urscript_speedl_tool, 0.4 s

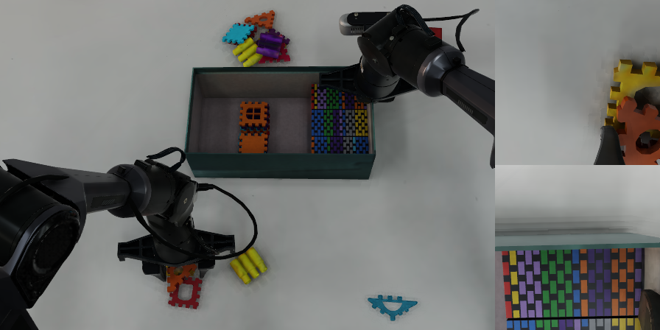R 130 779 457, 1 97 24, 100 0 -5, 2. L -171 837 196, -8 97 -21, 99 10 8, 51. Camera 856, -8 91 40, 100 8 0

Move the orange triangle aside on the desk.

speedl(in_tool([0.000, 0.000, 0.000, 0.00, 0.00, 0.00]), a=5) # right
rq_move(255) # right
speedl(in_tool([-0.012, -0.006, -0.046, 0.01, -0.01, 0.01]), a=5) # left
rq_move(164) # left
